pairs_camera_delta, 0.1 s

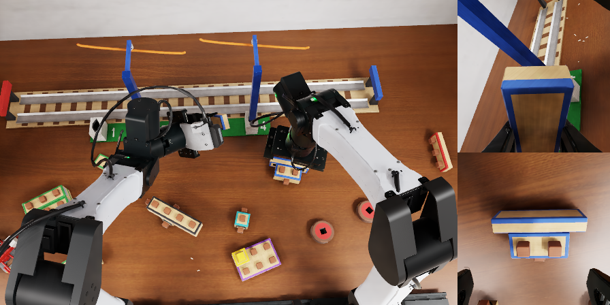R 141 14 859, -4 34 94, 97 24 -5, 82. L -33 -67 834, 76 -35 55, 25 94 25, 31. Camera 899, 0 -37 -93

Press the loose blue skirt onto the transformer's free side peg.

R: position x=+3 y=+16 z=+16 rotation rx=-2.1 ry=+1.1 rz=-2.0 grip=+1 | L: position x=+0 y=+0 z=+0 grip=-31
